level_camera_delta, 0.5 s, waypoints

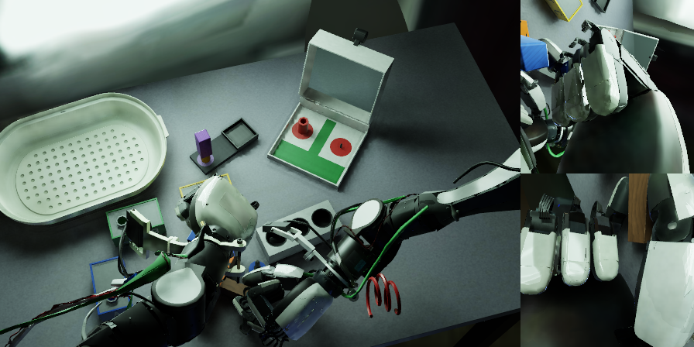R -25 985 345, -52 82 22, 40 0 92, 17, tips 42 94 67, 45 51 72, 24 75 5, 38 73 -10, 51 70 -25. L -89 862 378, -1 100 0, 42 0 91, 21, tips 35 -92 74, 37 -45 76, 22 -73 12, 37 -72 -1, 51 -71 -14. Camera 1008, 0 87 50, 100 0 0

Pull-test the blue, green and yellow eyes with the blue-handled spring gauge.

R502503501500501497483t500500500r500500500 L484504503499498500481t500500500i500500500r500500500
